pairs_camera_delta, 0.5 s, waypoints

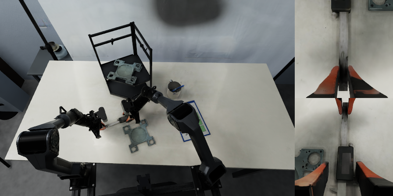R -121 113 980, -57 63 53, -38 -77 51, 47. L -254 164 964, 35 37 86, 38 79 -49, 14. Camera 920, -2 -52 -86

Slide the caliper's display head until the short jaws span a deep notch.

R: position x=-2 y=+4 z=+8 rotation rx=+0.2 ry=+0.6 rz=+1.0 grip=-1 | L: position x=-1 y=+0 z=+0 rotation rx=+0.1 ry=-0.1 rz=+0.3 grip=-14
